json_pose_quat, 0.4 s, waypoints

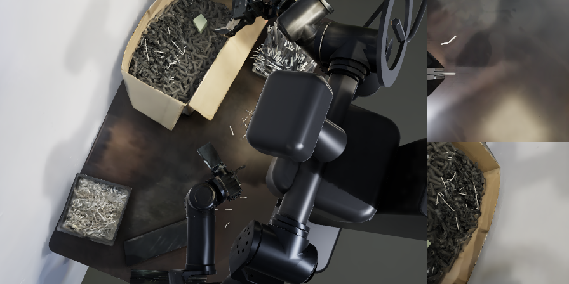R 355 -325 266, 79 23 -58, 26 -97 -2, 107. L 145 111 47, 0 0 -100, -60 -80 0, 2. Camera 151 194 1356, 6 -15 -99, -93 -38 0
{"right": {"position": [0.355, -0.325, 0.266], "rotation": [0.070, -0.881, -0.112, -0.455], "gripper": 0.107}, "left": {"position": [0.145, 0.111, 0.047], "rotation": [0.001, -0.950, 0.314, 0.000], "gripper": 0.002}}

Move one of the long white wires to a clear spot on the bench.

{"left": {"position": [0.181, 0.056, 0.043], "rotation": [0.002, -0.976, 0.216, -0.001], "gripper": 0.000}}
